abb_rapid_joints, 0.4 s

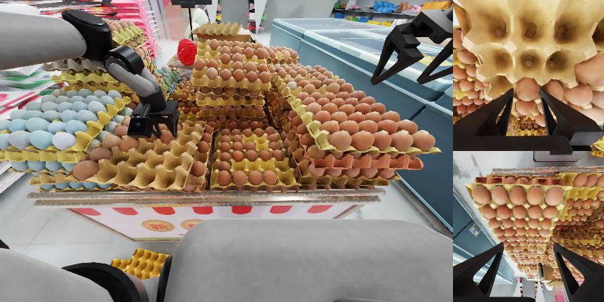R joints -54 106 -11 -121 15 -77 -84, 362 -280 380, 30 -2 -95, 0 100 -1, 89. L joints -88 68 -73 -96 -18 -72 -66, 400 247 209, 1 0 -100, 3 100 0, 48. Torso joints 403. Base. Camera 64 60 487, 69 1 -73, 1 -100 -1
T_ROB_R: MoveAbsJ [-53.8,106.0,-11.0,-120.7,14.6,-76.7,-83.9], vmax, fine, tool0;
T_ROB_R: g_MoveTo 89.2;
T_ROB_L: MoveAbsJ [-87.7,68.1,-73.3,-95.7,-17.9,-72.0,-66.1], vmax, fine, tool0;
T_ROB_L: g_MoveTo 48.4;
Set_torso [403.5];
Set_base [0.0,0.0,0.0];

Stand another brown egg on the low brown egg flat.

T_ROB_R: g_MoveTo 89.1;
T_ROB_L: MoveAbsJ [-87.2,68.2,-73.1,-95.9,-18.5,-71.9,-65.7], vmax, fine, tool0;
T_ROB_L: g_MoveTo 38.4;
